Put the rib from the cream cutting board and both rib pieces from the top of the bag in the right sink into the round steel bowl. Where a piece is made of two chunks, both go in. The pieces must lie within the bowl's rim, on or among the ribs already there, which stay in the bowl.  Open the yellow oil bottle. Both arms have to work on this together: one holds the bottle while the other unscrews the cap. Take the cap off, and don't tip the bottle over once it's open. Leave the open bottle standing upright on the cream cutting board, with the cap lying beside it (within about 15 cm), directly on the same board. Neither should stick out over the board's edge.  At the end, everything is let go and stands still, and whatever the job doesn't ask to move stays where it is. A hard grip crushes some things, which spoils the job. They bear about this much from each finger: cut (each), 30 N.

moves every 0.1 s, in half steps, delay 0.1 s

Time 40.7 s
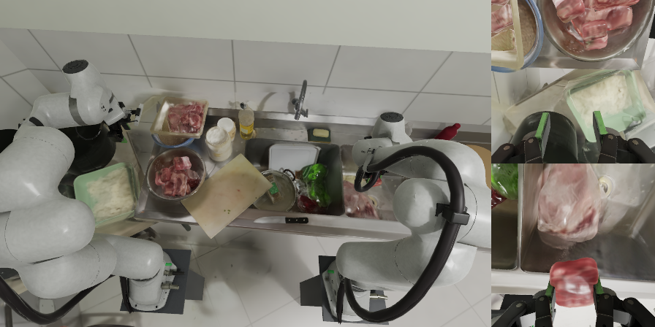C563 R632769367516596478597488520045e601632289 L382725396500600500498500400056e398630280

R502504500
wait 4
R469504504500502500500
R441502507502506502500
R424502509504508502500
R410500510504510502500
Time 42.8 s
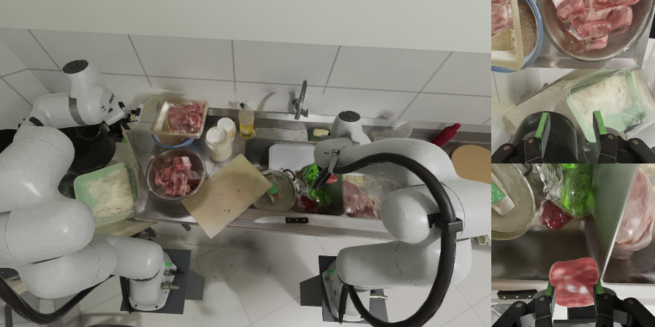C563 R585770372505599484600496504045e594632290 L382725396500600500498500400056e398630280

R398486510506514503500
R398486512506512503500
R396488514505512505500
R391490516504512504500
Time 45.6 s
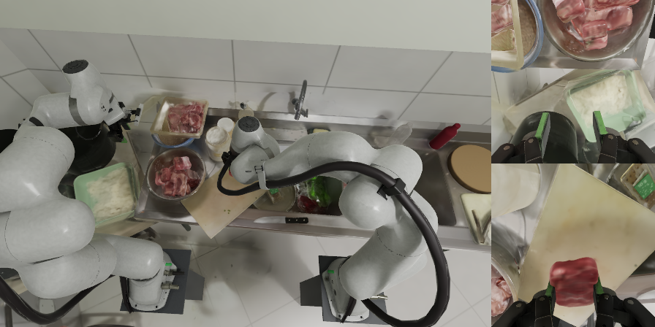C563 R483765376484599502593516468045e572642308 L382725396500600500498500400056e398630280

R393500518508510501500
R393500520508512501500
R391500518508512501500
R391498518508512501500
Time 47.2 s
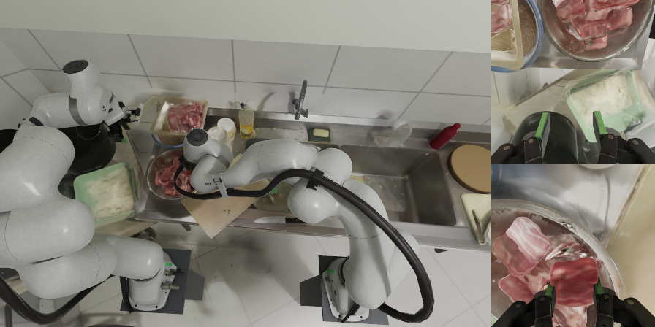C563 R439778379479597509586523455046e547666319 L382725396500600500498500400056e398630280

R482502512508502497513
R487494511508502497500
R489496509506502497500
R491498509507502495500
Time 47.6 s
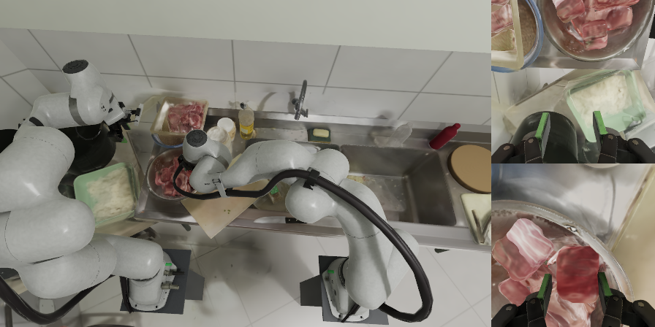C563 R438778380478597510586524455059e546667319 L382725396500600500498500400056e398630280

R491500507504502496500
R494502503
R498504502
R502504502
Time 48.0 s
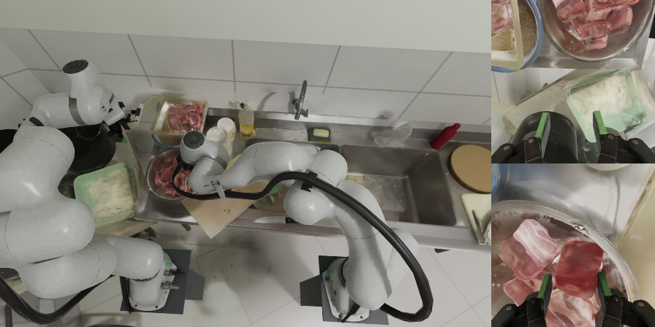C563 R437777380479597513586525455059e545668318 L382725396500600500498500400056e398630280

R504502502
R513458495
R521416488
R528380481
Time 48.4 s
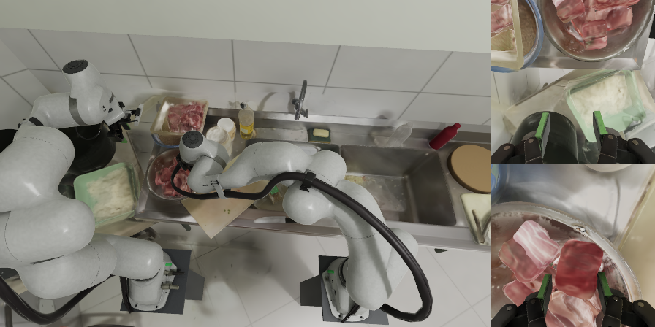C563 R437776381480597513586524455059e545667318 L382725396500600500498500400056e398630280

R539354472
R538384468
R536428466
R532474465494498501500
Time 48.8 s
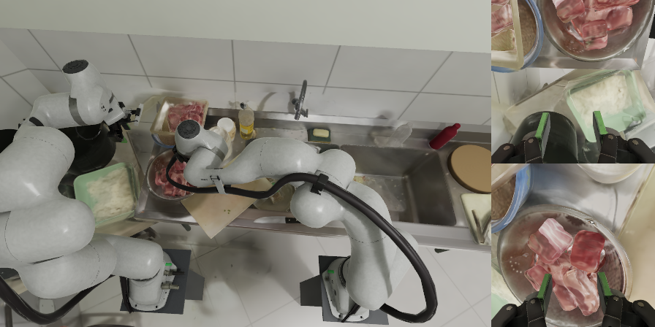C563 R438758382480597516586525456059e548661315 L382725396500600500498500400056e398630280

R528500467492500501500
R524504471492500501500
R521500476494498501500
R518498480
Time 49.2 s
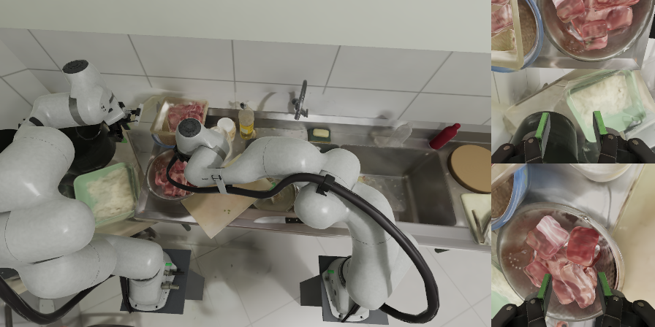C563 R439757380480597514586524454059e550658314 L382725396500600500498500400056e398630280

R516502484
R510508487
R505510493
R498508498
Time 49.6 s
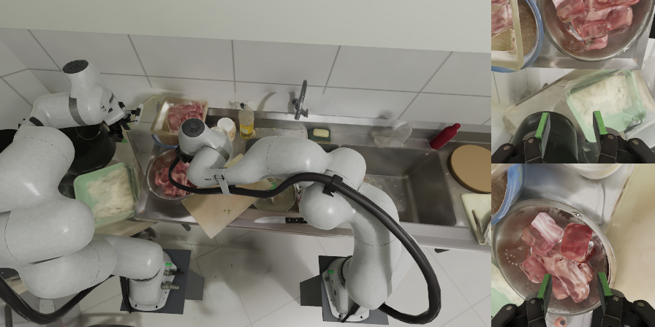C563 R442757378480597513586523455059e552656313 L382725396500600500498500400056e398630280

R496506504
R495502505
R493500505
R493500505
R493500505
R493500505
R493500505
R493500505
R495502505
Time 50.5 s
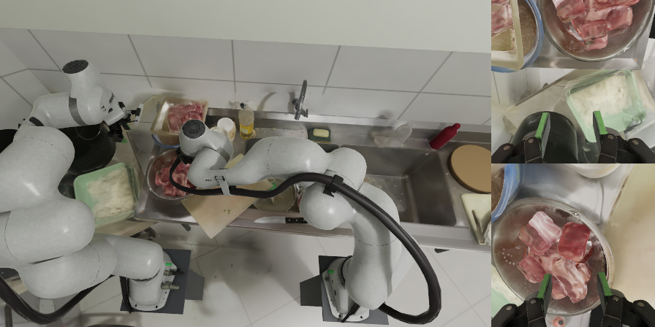C563 R442757378480597513586524456059e552656313 L382725396500600500498500400056e398630280

R496504504
R498504504
R498506502
R498506502
R498504502
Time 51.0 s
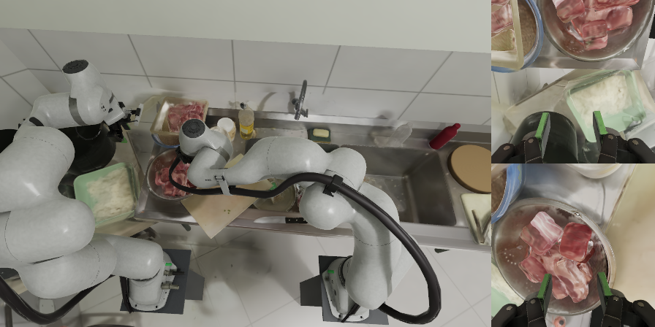C563 R442757378480597513586524456059e552656313 L382725396500600500498500400056e398630280

hold
hold
hold
hold
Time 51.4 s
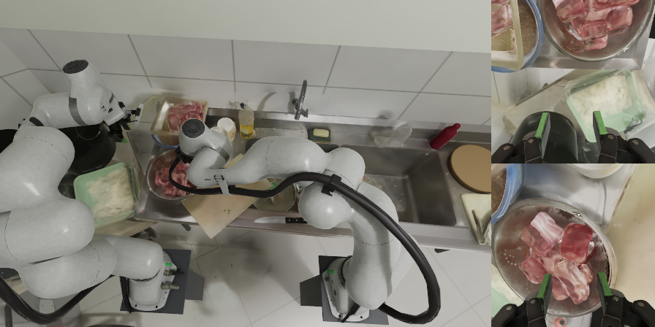C563 R441758378480597513586524456059e552657313 L382725396500600500498500400056e398630280

hold
R523496489489506505532
R545490479479512510532
R570484472468518516530
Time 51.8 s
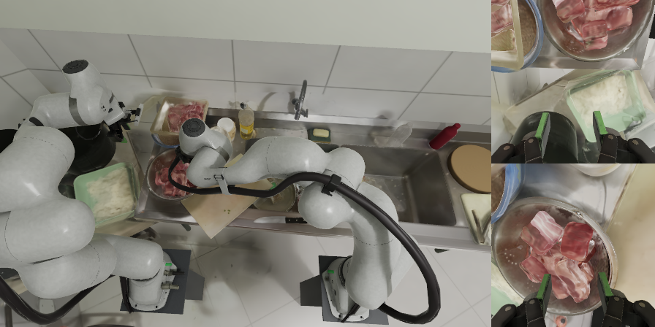C563 R441758378478597509585524452074e553656314 L382725396500600500498500400056e398630280

R595478465462520518517
R610470456459522519500 L521500510
R617466449461522520500 L542498521
R618466441462524518500 L567496532
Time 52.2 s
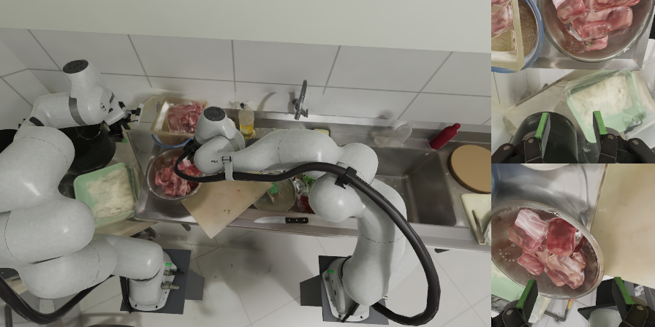C563 R450756376466594490576521439091e561652315 L383725397501600500498500400056e398630281

R618470437462524516500 L582496540500502502500
R618474435460522515500 L587496544
R618476437460522515500 L587496544
R615482443464526518500 L585496544
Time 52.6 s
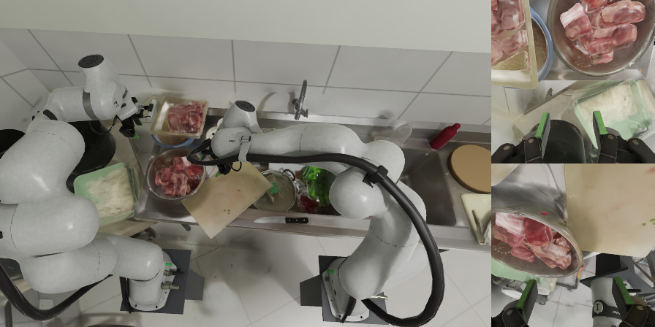C563 R463752370453584474566514426091e572646314 L396724403501600501495501400056e400630285

R613488447468528518500 L583494544498498502500
R608498450472532519500 L583494544
R604506450476534519500 L584492542
R600514453480536520500 L584492542498498502500
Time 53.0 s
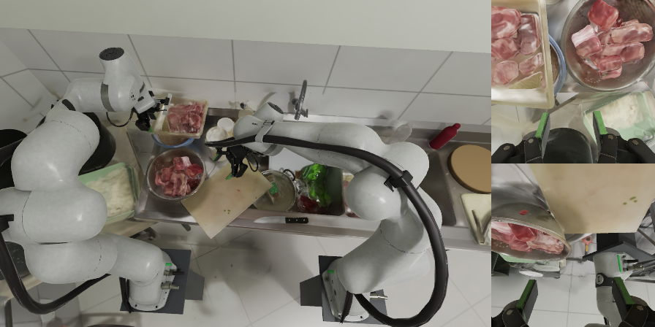C563 R474750367436570468552509415091e579641310 L409724409501600501493501400056e403631291

R596518457482536520500 L586492542
R591524460484538520500 L586492542498498502500
R587526462486540520500 L586492542
R583530463490542521500 L583492544498498502500
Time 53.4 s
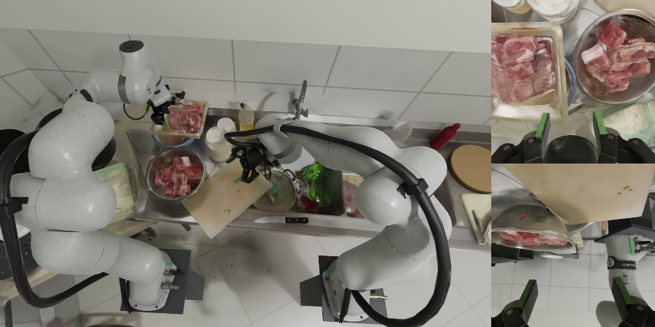C563 R482752366420556476533507406091e583639307 L422723415501600501491501400056e406632298

R581532465490542521500 L583492544
R578534467492542521500 L583492544498498502500
R576534469492540521500 L585492544
R576534469492540521500 L585492544500498502500
